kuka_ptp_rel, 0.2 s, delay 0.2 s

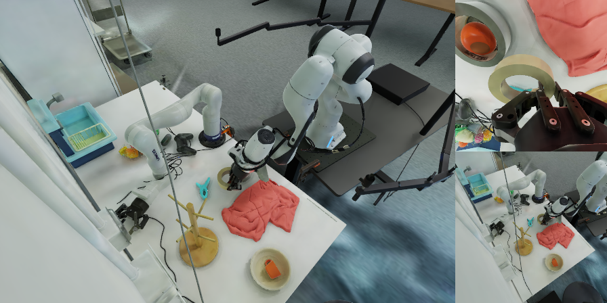R joints 31 28 -28 -136 -15 180 49, 574 6 89, 33 -18 -93, 45 89 -1, 23. Camera 912 525 1049, -35 -55 -76, -85 53 0

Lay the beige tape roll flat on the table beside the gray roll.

PTP_REL {A1 0.20, A2 -0.41, A3 -2.41, A4 -1.83, A5 0.06, A6 0.83, A7 1.42}
GRIP(0.0)
